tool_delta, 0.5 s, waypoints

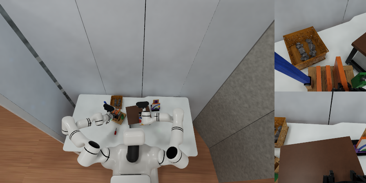R 50 1215 576, -2 87 49, 100 1 3, 40. L -203 1272 583, 25 83 50, 90 0 -44, 11. Camera 1384, 0 83 55, 100 1 0

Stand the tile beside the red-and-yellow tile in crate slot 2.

R500500500500500500499 L480501508500516500489
